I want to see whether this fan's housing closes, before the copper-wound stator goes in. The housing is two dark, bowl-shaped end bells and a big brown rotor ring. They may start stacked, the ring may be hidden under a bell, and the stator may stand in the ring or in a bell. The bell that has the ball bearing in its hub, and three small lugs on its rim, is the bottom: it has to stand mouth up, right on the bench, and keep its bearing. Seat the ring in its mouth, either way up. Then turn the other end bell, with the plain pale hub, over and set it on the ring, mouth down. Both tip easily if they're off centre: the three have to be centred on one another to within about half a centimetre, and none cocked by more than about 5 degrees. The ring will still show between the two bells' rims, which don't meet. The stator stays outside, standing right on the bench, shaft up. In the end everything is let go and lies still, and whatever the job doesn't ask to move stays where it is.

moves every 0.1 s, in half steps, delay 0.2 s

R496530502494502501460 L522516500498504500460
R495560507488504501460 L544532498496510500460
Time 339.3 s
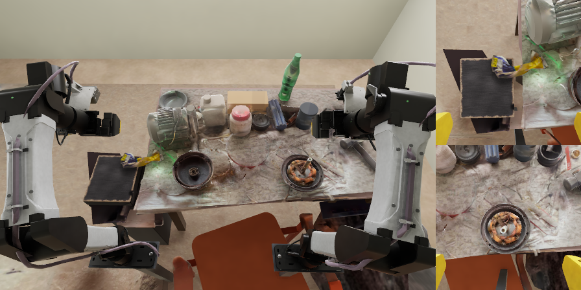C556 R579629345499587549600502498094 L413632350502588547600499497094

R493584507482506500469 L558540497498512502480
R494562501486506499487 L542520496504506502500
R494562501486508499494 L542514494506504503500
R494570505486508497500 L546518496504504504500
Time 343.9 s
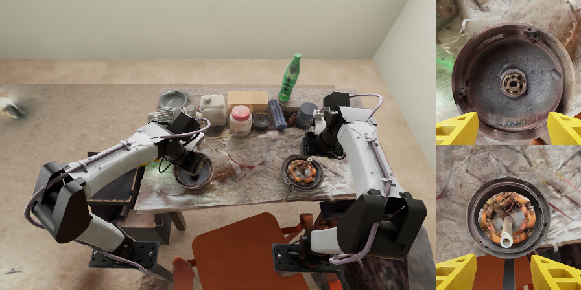C556 R575665349502597525599501489043 L473677348516594529589500454053

R502544496 L496558502499498510500
R502538498 L496546504
R502534498 L496542500
R502522496 L496528498
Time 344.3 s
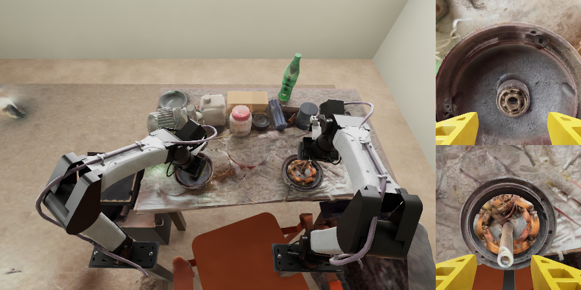C556 R575673349502597525599501489043 L475687349512595530589504454053

R502518498 L496524498
R502516500 L498520500
R502516498 L496522498
R502516498 L496522498
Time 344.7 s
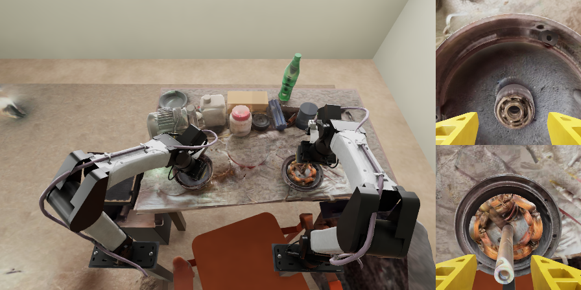C556 R575677349502597525599501489043 L475692349511595530589504454053

R502516498 L496520498
R502516498 L496518498
R502514498 L496518498
R502508500 L496512500
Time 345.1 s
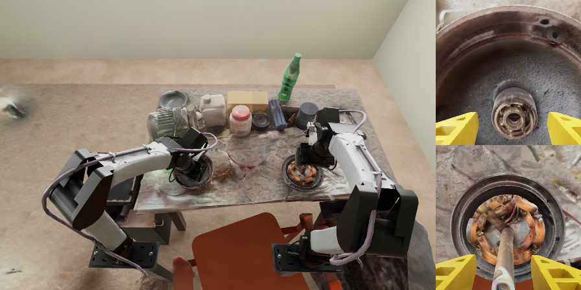C556 R575680349502597525599501489043 L474695349511595530589504454053

R502504500 L496508500
L496502500
hold
hold
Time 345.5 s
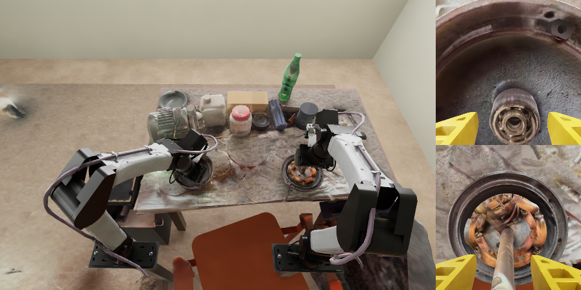C556 R575681349502597524599501489043 L474697349511595530589505454053

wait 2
R502500500500500500460 L498502500500500500460
R502500500500500498460 L498502500500500500460
R502500500500500498482 L496500502500500502462
R500500500500500500486 L496500502500500502461
R500500500500500500486 L496500502500500500461
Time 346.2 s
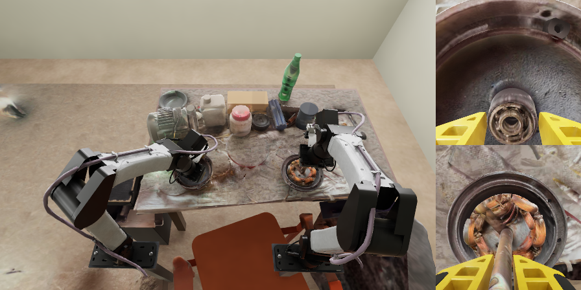C556 R575681349502597524599501489014 L474697349511595529589504454039

R500500500500500500486 L496500502
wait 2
R501476510510500499490 L503474506504500496490
R502454520518500498490 L509448513509500491490
R502414522518500498490 L513410515509500487490
R504376522518500498490 L520374516509500483490
R525362534522500496490 L553372533512500481490
R526384548528500496490 L567378552524500474490
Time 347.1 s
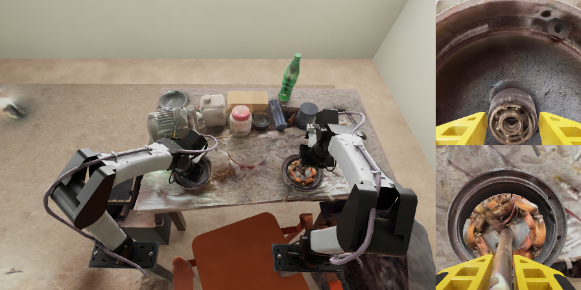C556 R575680347502598521599501489014 L473696346508597525588505453039

R543400550530500495490 L590392562526500472490
R548410540522500496490 L593420548516502479490
R566430538520500496490 L602440545513502483490
R578444545524500496490 L606448545513502485490
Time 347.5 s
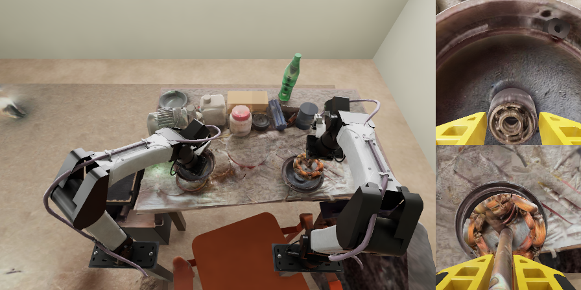C556 R580669349503597522599500486014 L480687351512596527588502453039

R585454549524498494490 L606448545513500485490
R562452545524494494490 L586442541515500485490
R560450545524494494490 L586440543515498485490
R566450548526494496490 L590438546517498484490
